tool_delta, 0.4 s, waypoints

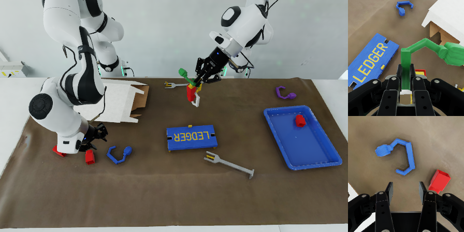R -292 768 401, 16 97 18, -76 24 -60, 48. L 111 623 613, -60 74 -30, -57 -12 81, 14. Camera 876, 2 82 58, 100 -2 0

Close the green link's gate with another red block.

R475550505478507533499 L504500500500500500487
